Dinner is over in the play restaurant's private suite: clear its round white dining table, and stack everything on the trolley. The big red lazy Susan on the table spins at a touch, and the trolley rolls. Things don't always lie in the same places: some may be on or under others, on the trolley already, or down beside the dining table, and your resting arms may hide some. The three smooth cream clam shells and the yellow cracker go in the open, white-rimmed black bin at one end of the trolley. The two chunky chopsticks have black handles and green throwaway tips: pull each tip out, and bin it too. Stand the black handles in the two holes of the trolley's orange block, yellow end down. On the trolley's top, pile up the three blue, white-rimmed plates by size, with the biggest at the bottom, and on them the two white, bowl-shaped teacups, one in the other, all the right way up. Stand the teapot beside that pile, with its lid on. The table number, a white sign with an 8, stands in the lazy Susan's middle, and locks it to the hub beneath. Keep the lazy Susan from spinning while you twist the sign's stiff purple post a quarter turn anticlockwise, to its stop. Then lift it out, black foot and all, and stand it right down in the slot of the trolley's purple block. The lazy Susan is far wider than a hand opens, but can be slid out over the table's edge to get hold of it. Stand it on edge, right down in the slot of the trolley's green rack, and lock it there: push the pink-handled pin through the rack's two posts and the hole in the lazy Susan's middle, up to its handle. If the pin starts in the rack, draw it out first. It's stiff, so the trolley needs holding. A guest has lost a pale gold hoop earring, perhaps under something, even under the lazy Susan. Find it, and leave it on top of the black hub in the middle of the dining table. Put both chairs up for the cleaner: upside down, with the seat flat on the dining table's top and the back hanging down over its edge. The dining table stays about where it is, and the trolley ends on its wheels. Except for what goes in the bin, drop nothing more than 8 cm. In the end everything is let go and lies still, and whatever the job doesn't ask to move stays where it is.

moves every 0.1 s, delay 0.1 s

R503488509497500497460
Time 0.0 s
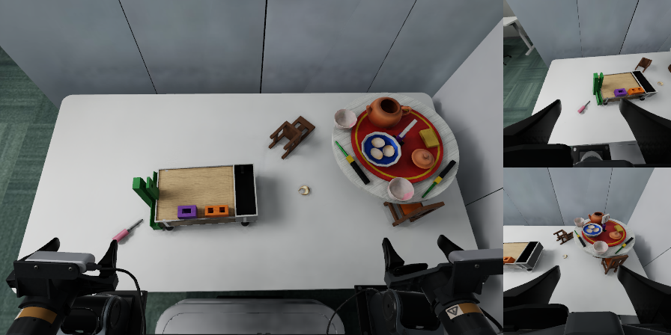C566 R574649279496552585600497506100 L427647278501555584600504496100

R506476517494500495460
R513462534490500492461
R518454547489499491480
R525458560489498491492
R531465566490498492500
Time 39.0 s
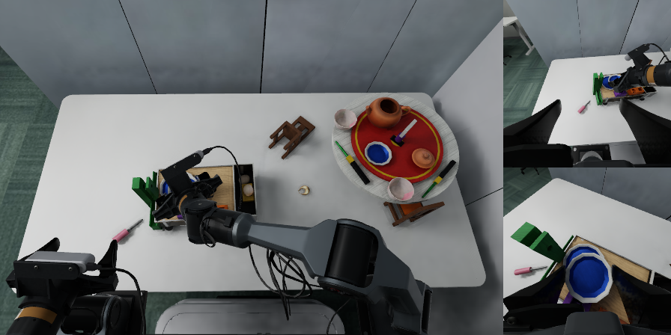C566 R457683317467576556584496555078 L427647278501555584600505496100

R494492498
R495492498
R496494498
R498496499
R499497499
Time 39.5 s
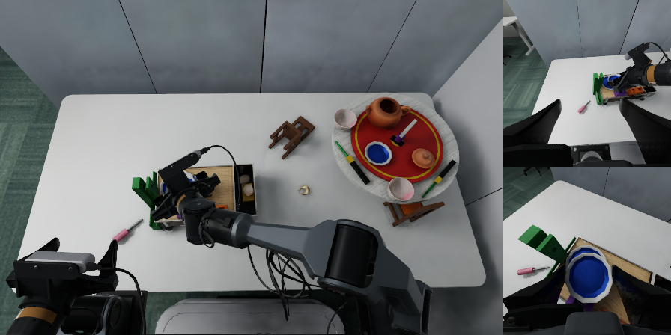C566 R456682317466576556583496556078 L427647278501555584600505496100

R500497500
R500497500
R500498500
hold
hold
hold
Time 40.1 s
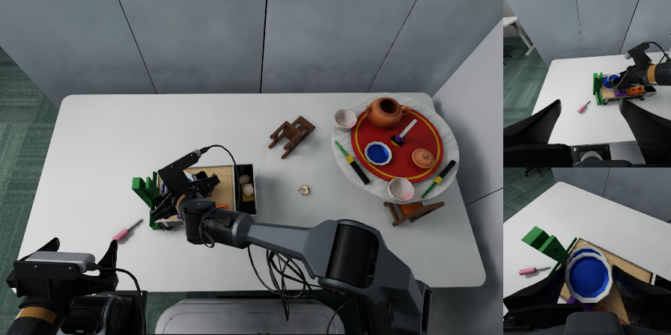C566 R456681317465576556583497556078 L427647278501555584600505496100

hold
R494505509499500500500
R487509518498499499500
R488515518
R494522515498500497500
R500524509499500497500
R500522505
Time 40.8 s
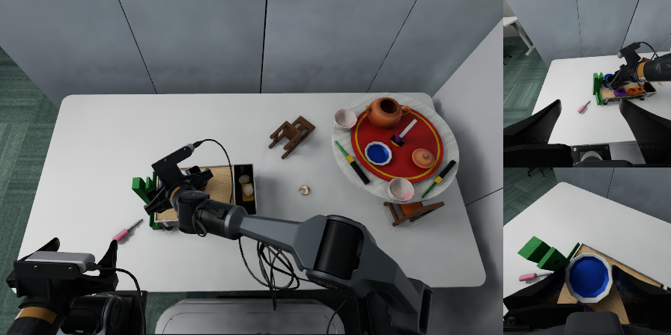C566 R451684320464576554582498557078 L427647278500555584600505496100

R501515503
R502511503
R504510503
R504510503
R504510503500501498514
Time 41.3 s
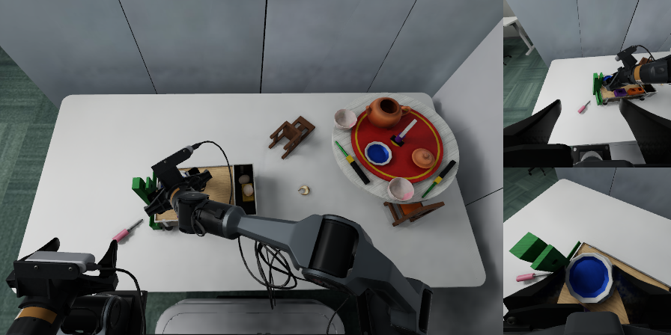C566 R451686320463576553581499558078 L427647278500555584600505496100

R504509504500501498509
R503508503
R502507501
R502505501
R502503501
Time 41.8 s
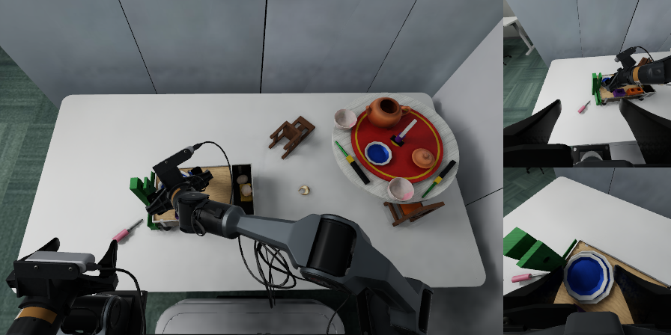C566 R451687321464577553582498558087 L427647278500555584600505496100

hold
hold
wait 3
R506489492
R512478484
R532470497499506500500
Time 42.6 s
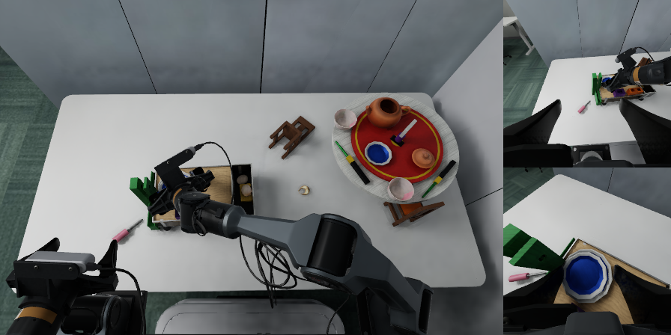C566 R453688321465577553582497557087 L427647278500555584600505496100

R548464513499512501500
R562465523499516500500
R571468529499519500500
R575472527500520499495
R576473523500520499495
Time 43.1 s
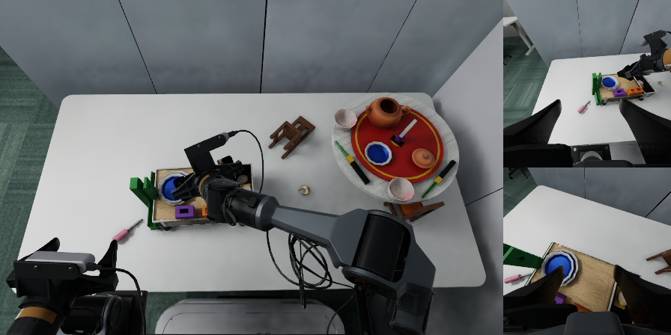C566 R473676326474578557590498544086 L427647278500555584600505496100

R577475517500519499492
R578476514500519500493
R580479510500520500500
R582481507501520499500
R582484505501521499500
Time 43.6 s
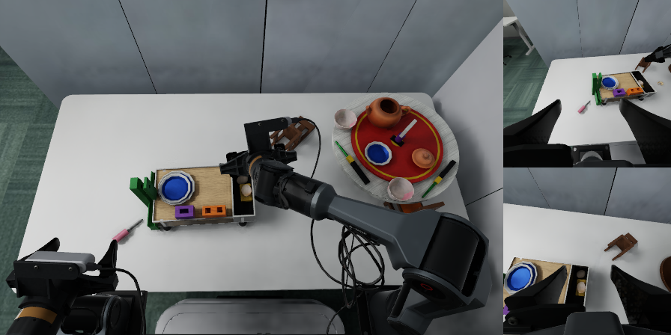C566 R503667334489578562598499519076 L427647278500555584600505496100

R582487505501522499500
R582490509501524500500
R582493511501525500500
R582495512501526499500
R583496510501527499500
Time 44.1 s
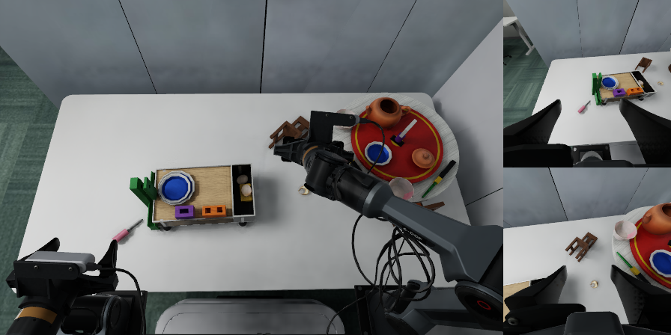C566 R536663339509577563599499488076 L427647278500555584600505496100

R582497506501527499500
R582497502501527499500
R572497497501524499500
R562497494501521498500
R547497493501516498500
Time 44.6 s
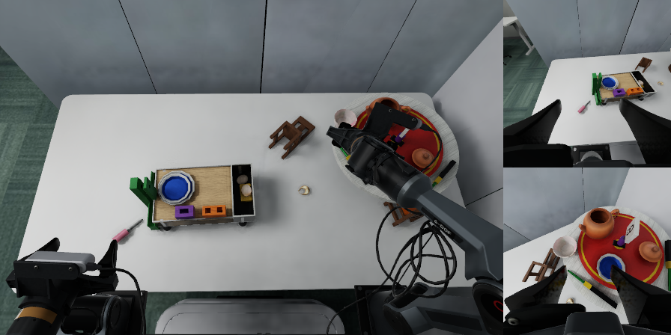C566 R568663343531576557589499453076 L427647278500555584600505496100

R536497493501512499500
R522497494500507499500
R512497496500504499500
R505497497
R504497497
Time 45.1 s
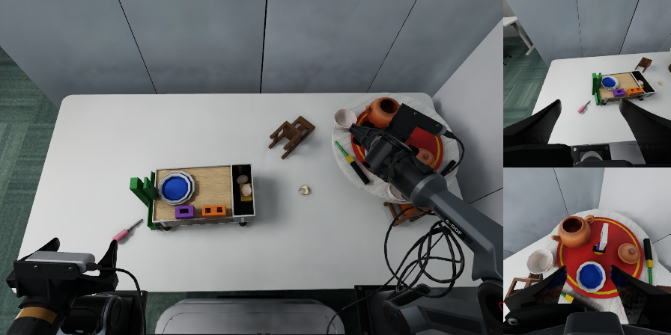C566 R578663342538576553582499443076 L427647278500555584600505496100

R503497497
R503497497
R503497497
R502498498
hold
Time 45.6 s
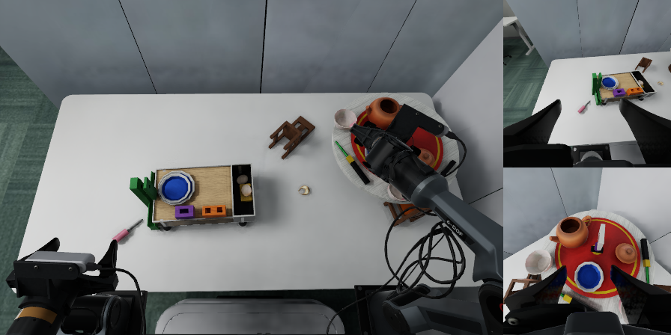C566 R579662341539576552582498442076 L427647278500555584600505496100

hold
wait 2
R499510500
R499520500
R498525501
R496526503
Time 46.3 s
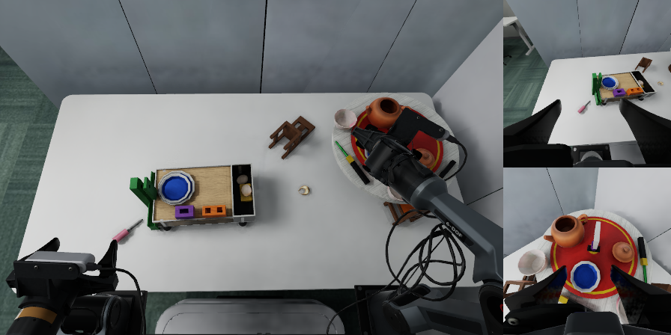C566 R580665340541575552580497441076 L427647278500555584600505496100

R495523504500497501500
R496519504
R496515503
R496511503
R497508502
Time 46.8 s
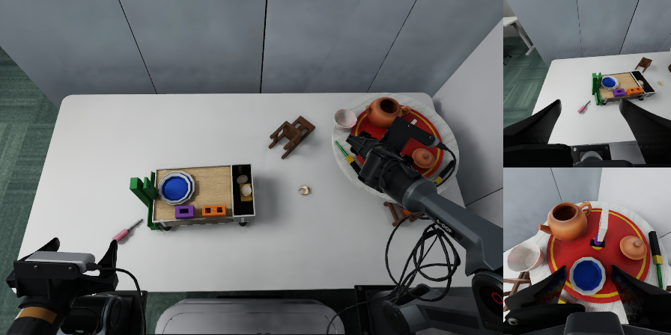C566 R579671340539575553582498443076 L427647278500555584600505496100

R497506502
R497506502
R497506502
R497505502
R498504501
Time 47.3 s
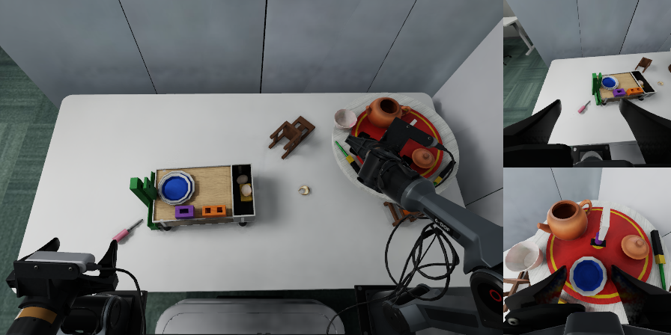C566 R579672341539575553582498443076 L427647278500555584600505496100

R499502500500500500495
R500501500500500500495
R500501500500500500492
R500500500500500500492
R500500500500500500492
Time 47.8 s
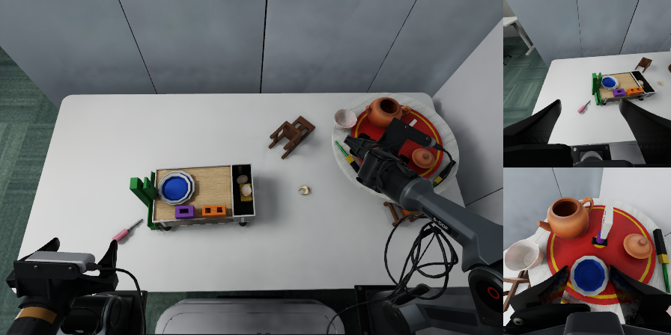C566 R579673341539575553582498443067 L427647278500555584600505496100

R500500500500500500492
R500500500500500500492
R500500500500500500495
R500500500500500500495
R500500500500500500506
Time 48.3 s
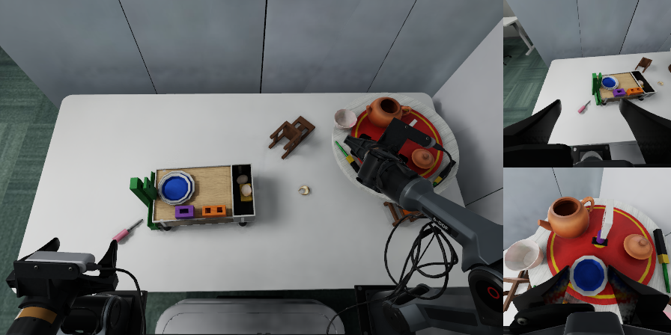C566 R579673341539575553582498443064 L427647278500555584600505496100

hold
hold
hold
R499485500
R498470500
R477466502500492500500
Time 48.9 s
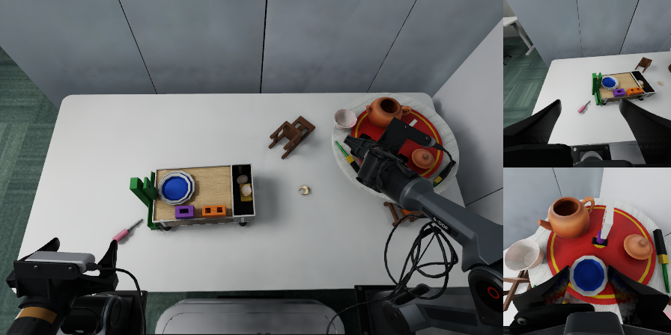C566 R579672341539575553582498443064 L427647278500555584600505496100

R456467504500485501500
R434478502500478501500
R424485500500475501500
R421490494500475501500
R420493490499475501500
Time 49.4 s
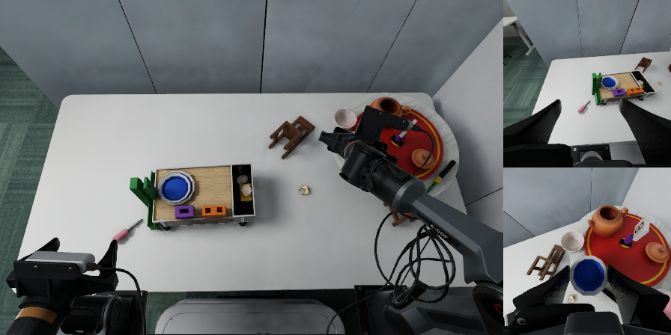C566 R558663341525575561594498465064 L427647278500555584600505496100

R419495487499475501500
R418495485499475501500
R418498487500476501500
R417499489500476502500
R416502492500478502500
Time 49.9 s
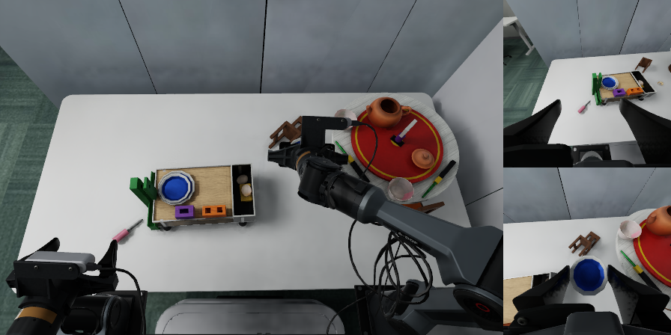C566 R526663336504576564600496499064 L427647278500555584600505496100

R416504493500479502500
R416507491500480502500
R417509488501480502500
R418511483501480503500
R420513480501480503500
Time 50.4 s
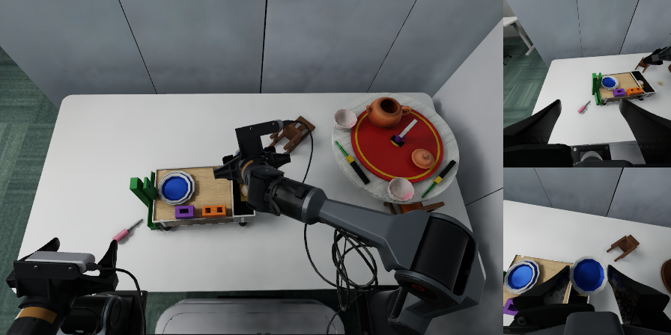C566 R493669332486577563596496527064 L427647278500555584600505496100

R422514476501481503500
R424514473501481503500
R434512473500484503500
R443510474500486503500
R458506479500489502500
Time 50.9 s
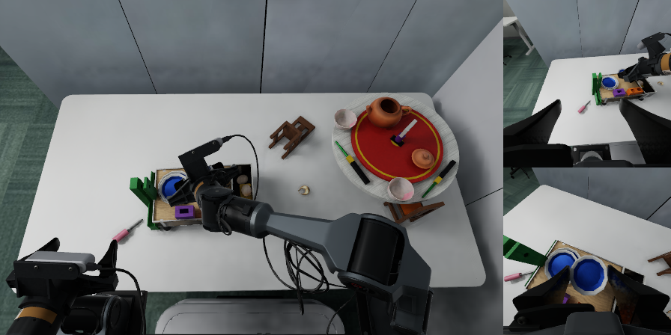C566 R465678322471576558587496550064 L427647278500555584600505496100

R467503482500491502500
R479498489500495503500
R487494494500497503500
R492492497500499503500
R493491498500499503500
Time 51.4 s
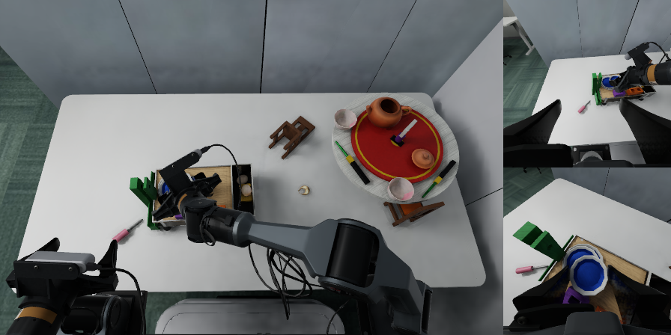C566 R457682317466577555582495557064 L427647278500555584600505496100

R493491498500499503500
R493491497500499503500
R495493498
R496495498
R498496499
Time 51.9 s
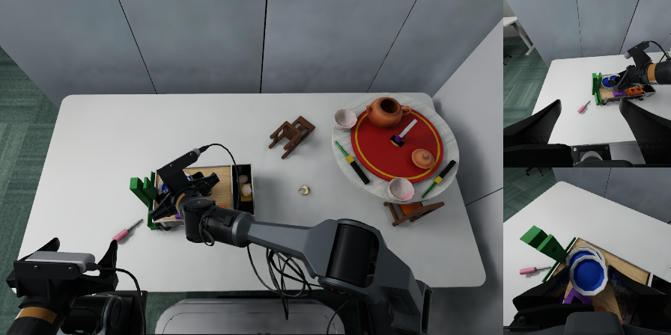C566 R455681317465576555582497557064 L427647278500555584600505496100

R499496499
R500498499
R500498500
R500498500
hold
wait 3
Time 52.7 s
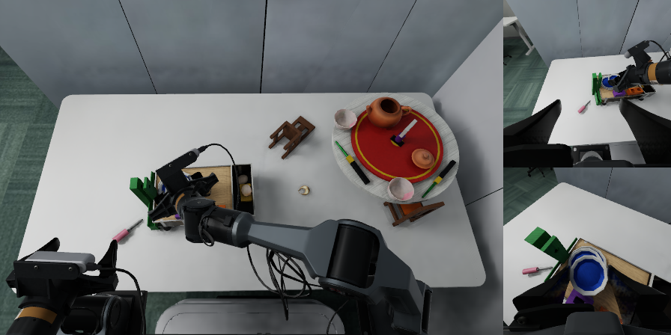C566 R455680316464576555582497557064 L427647278500555584600505496100

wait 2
R493505507
R485510514498500499500
R486516514
R493523511498500497500
R502525508499501496500
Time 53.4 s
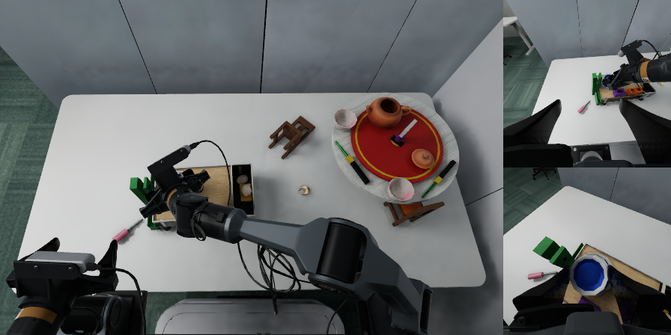C566 R450681318461575553581500559064 L427647278500555584600505496100

R502523505499501497500
R502516504
R502511504
R502508504
R503507505
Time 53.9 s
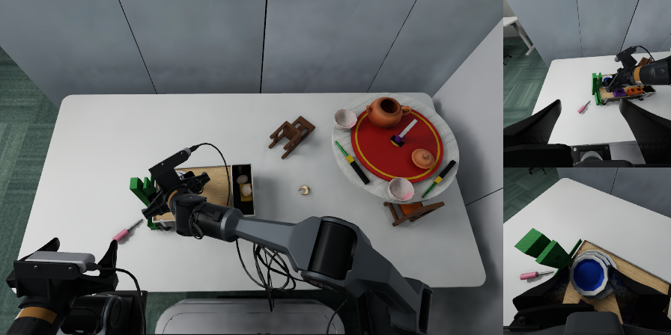C566 R449685318463577552581499558064 L427647278500555584600505496100

R503507505501501498514
R503506504501500499509
R502504502
R501503501
R501503500
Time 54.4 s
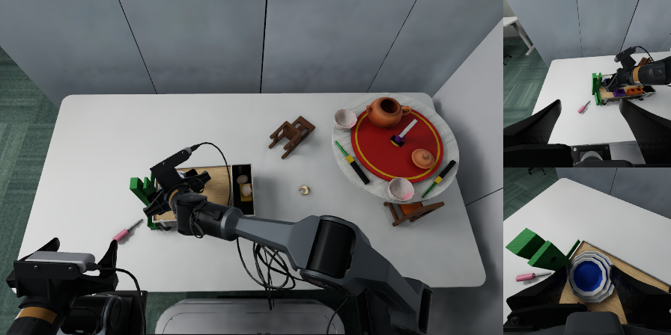C566 R450687320463576553581498558073 L427647278500555584600505496100

R501502499
R501502499
R501502499
hold
hold
hold
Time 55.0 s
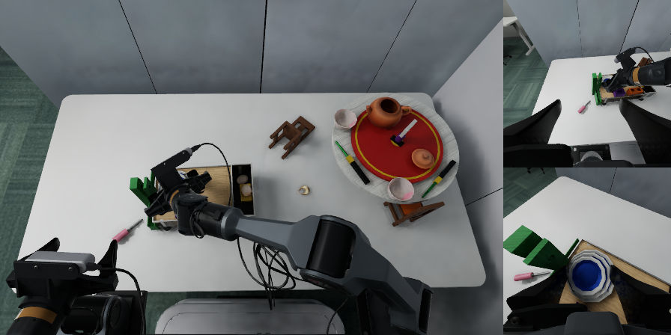C566 R450687320464577553581498558073 L427647278500555584600505496100

hold
R507488492
R514476484499501500500
R535463493500505500500
R552453504500510501500
R568454511500513501500
R577458515500515500500
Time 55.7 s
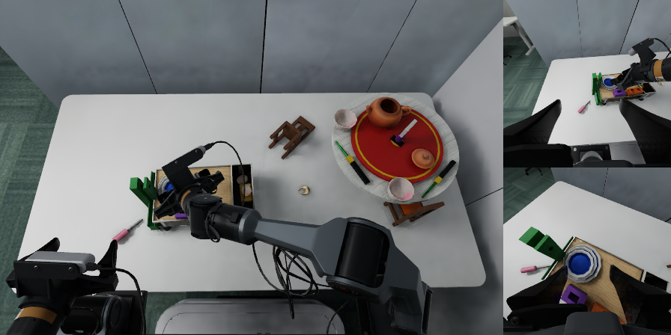C566 R461677317466577554583499555073 L427647278500555584600505496100

R582464514500516499500
R584468511500516499500
R585473510500516499500
R586477511500517499500
R587482513500519499500
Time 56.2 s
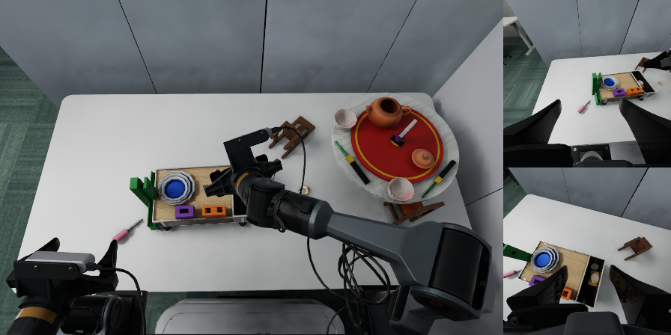C566 R493663323478577560593499536073 L427647278500555584600505496100

R588486515500521499500
R588489513501522499500
R589491511501523499500
R589493505500524499500
R589495500500524499500
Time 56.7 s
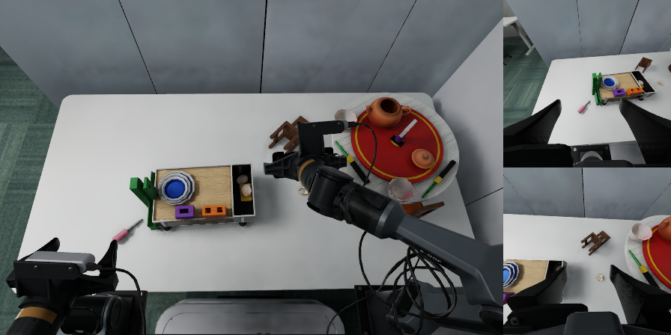C566 R527658329495576564600499509073 L427647278500555584600505496100

R589498492500524499500
R589500486500525499500
R587502479500525499500
R585503473500526499500
R574505470500523499500
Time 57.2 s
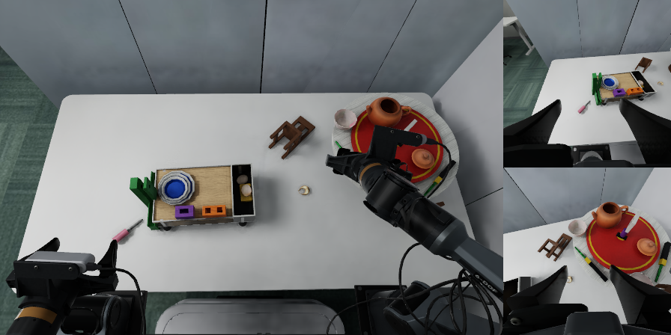C566 R563658326516576563597499476073 L427647278500555584600505496100

R563506470500521498500
R547505475500516498500
R536504479500513499500
R522501487499508499500
R512500492499505499500
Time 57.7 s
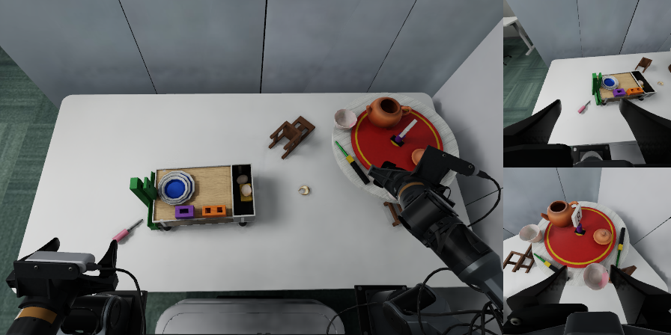C566 R584660318531575558588499453073 L427647278500555584600505496100

R506500495
R504499496
R504499497
R503499497
R503500497
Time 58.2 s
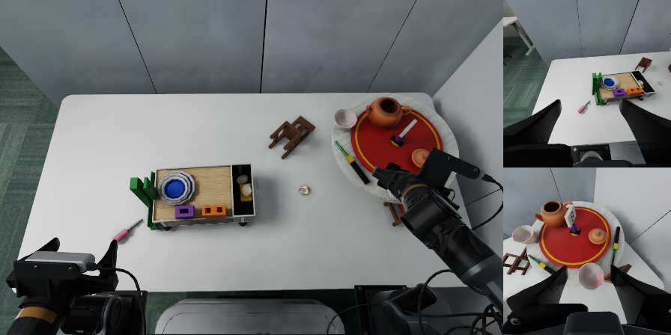C566 R586660317533575557587498451073 L427647278500555584600505496100

R502500498
hold
hold
hold
R500510500
R500520500
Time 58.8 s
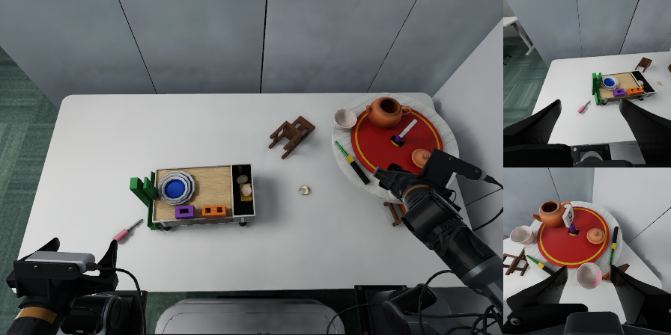C566 R586660316534576556587498450073 L427647278500555584600505496100

R500525501
R498524503
R497519504
R497516504
R497512503
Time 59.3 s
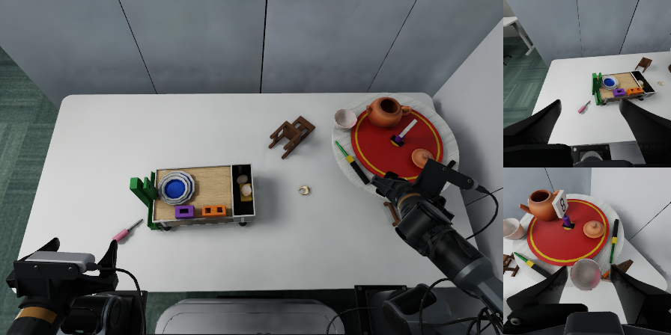C566 R587667315535575556586498449073 L427647278500555584600505496100

R497509503
R498506503
R497505503
R497504502
R498503502
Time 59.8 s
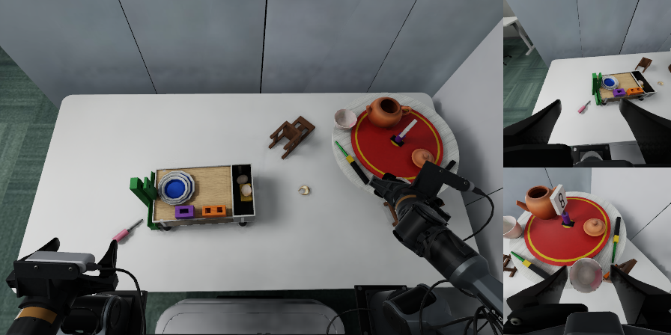C566 R587669315535575557586498449073 L427647278500555584600505496100

R497503502
R497503502
R498502502500498500495
R499501501500499500495
R499501501500499500492
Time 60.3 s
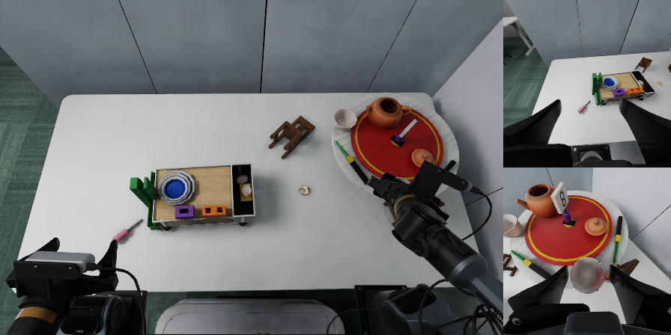C566 R587670316534575557587498450070 L427647278500555584600505496100

R500500500500500500492
R500500500500500500492
R501500500500500500492
R501500500500500500492
R500500500500500500492
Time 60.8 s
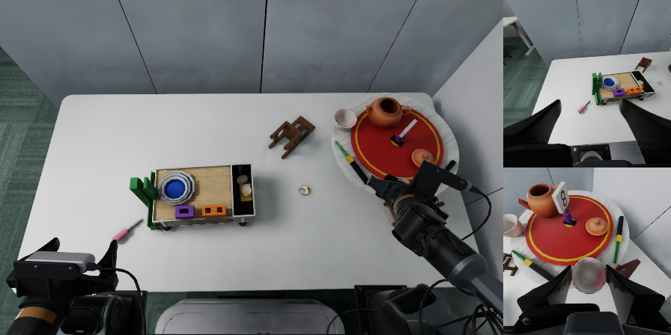C566 R587670316534575557587499450057 L427647278500555584600505496100

R500500499500500500495
R500500499500500500495
R500500499500500500506
hold
hold
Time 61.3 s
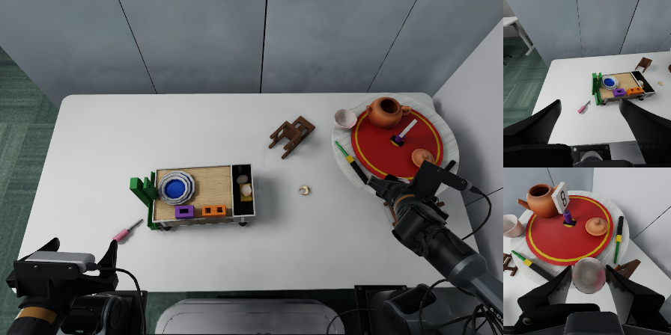C566 R587670316534575557587499450057 L427647278500555584600505496100

hold
R499485500
R499469500
R478465514499491500500
R457467526499483501500
R436477534498476502500
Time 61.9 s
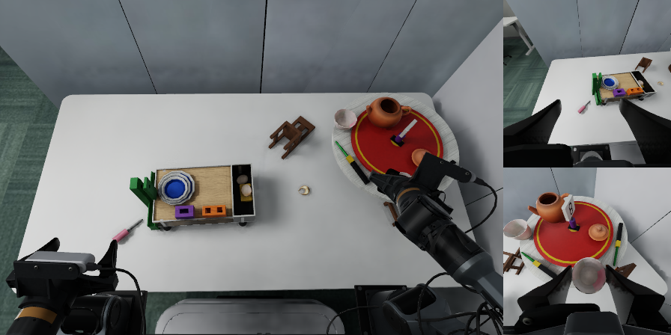C566 R584663318532575558589497454057 L427647278500555584600505496100

R426485536498473502500
R419491533499472502500
R415492530500472503500
R412493524500473503500
R411494520500473503500
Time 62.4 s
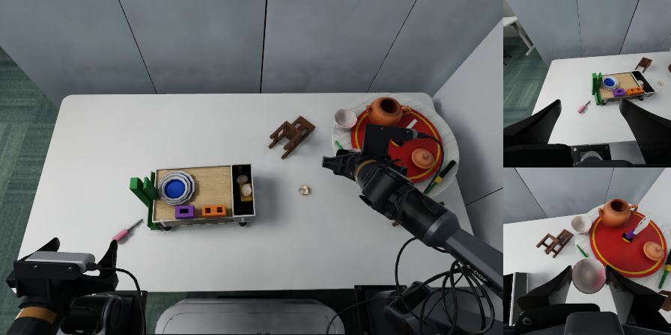C566 R554661330511578561599495489057 L427647278500555584600505496100

R411496513501474503500
R410497509501474503500
R410499502502474503500
R410500498502474504500
R410501492502475504500
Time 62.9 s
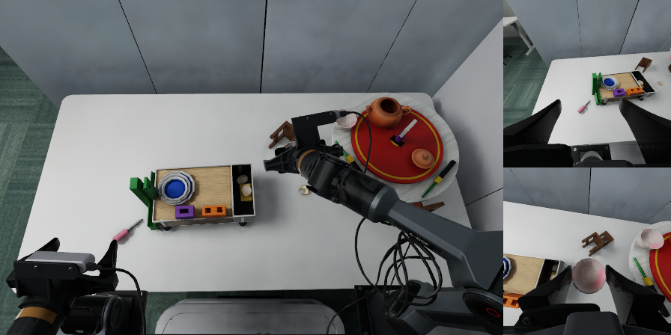C566 R520663333488579560597495525057 L427647278500555584600505496100

R411502488502476504500
R412503482502476505500
R413504477502476505500
R416505472502477505500
R418505468503477505500
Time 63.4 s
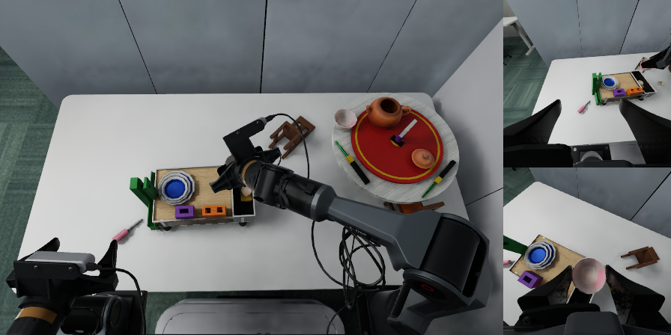C566 R487669326468579553583496556057 L427647278500555584600505496100

R428504468503480505500
R437503470502482505500
R452499476501487505500
R462496481501490505500
R476492489501494505500
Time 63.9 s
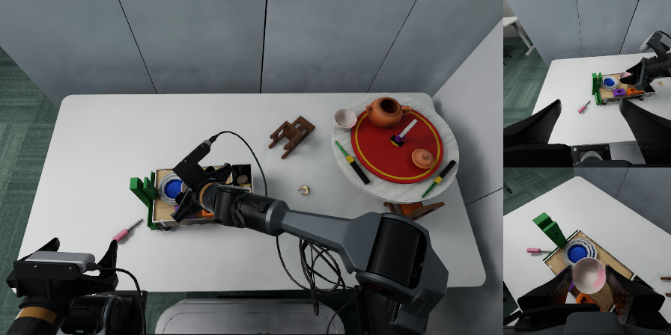C566 R463676314456578544567496575057 L427647278500555584600505496100

R484489495501497505500
R490488498501499505500
R491487499501499505500
R492487499500499505500
R492487499501499504500
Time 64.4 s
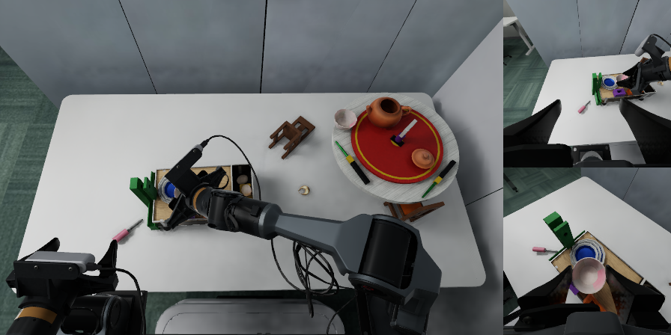C566 R460677312453577543564496577057 L427647278500555584600505496100

R494489500501500504500
R496491499
R498494500
R499495500
R500496501
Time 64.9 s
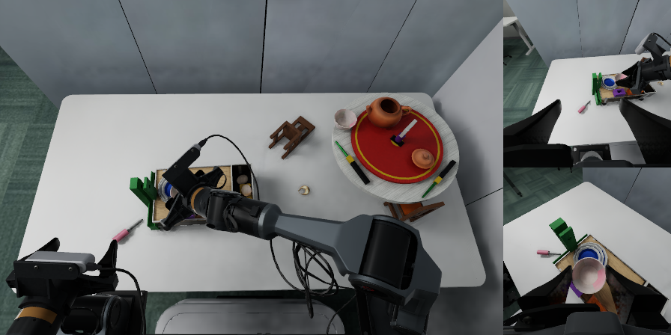C566 R459675311451576543564498577057 L427647278500555584600505496100

R500497501
hold
hold
hold
hold
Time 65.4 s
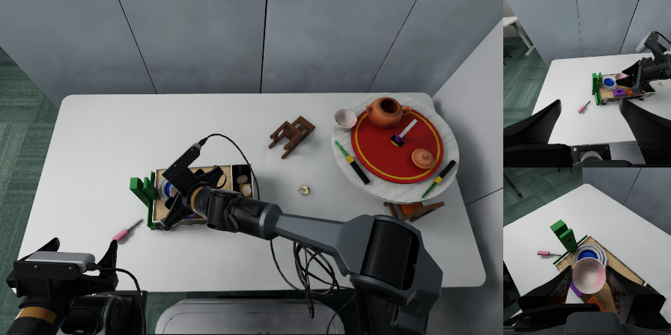C566 R459674312451575543564498577057 L427647278500555584600505496100

R487499513500497500500
R474498527501494501500
R476513525501494501500
R488533519499497498500
R497538509498499497500
R499533504
